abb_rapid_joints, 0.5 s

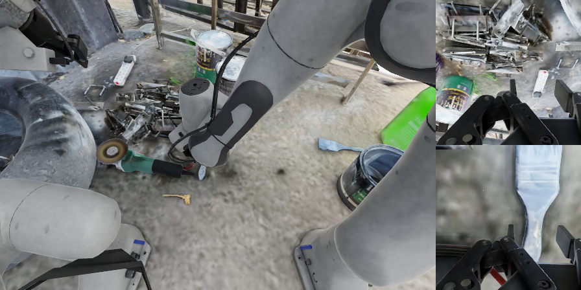R joints 24 17 26 -141 -17 157 -110, 293 74 35, 1 1 -100, -12 -99 -1, 54. L joints -8 -63 16 -158 17 124 -3, 351 371 395, 46 3 -88, 1 100 4, 50. Camera -97 4 701, 57 2 -82, 3 -100 -1
T_ROB_R: MoveAbsJ [24.3,16.9,25.6,-141.3,-16.7,156.8,-110.1], vmax, fine, tool0;
T_ROB_R: g_MoveTo 53.8;
T_ROB_L: MoveAbsJ [-8.4,-63.4,15.8,-158.4,16.8,123.6,-3.0], vmax, fine, tool0;
T_ROB_L: g_MoveTo 50.2;

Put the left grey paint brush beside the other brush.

T_ROB_R: MoveAbsJ [25.7,19.6,23.1,-140.7,-19.4,158.1,-108.6], vmax, fine, tool0;
T_ROB_R: g_MoveTo 53.9;
